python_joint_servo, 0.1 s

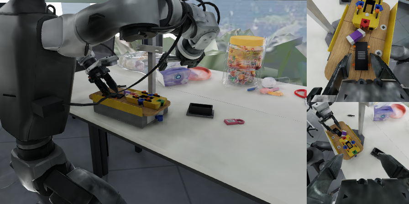R joints -85 -110 84 -4 69 9 62, 261 -225 186, 35 65 -68, 88 -48 0, 83. L joints -74 64 -77 -31 -79 37 6, 232 11 65, 22 -60 -77, -94 -34 0, 44. Camera -289 -607 359, 71 59 -38, 64 -77 0
right.servo_j([-1.477, -1.920, 1.470, -0.062, 1.204, 0.159, 1.090])
right.gripper.move(0.083)
left.servo_j([-1.296, 1.109, -1.352, -0.537, -1.383, 0.650, 0.100])
left.gripper.move(0.044)

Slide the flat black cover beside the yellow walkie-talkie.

left.servo_j([-1.295, 1.106, -1.356, -0.533, -1.382, 0.653, 0.099])
left.gripper.move(0.000)
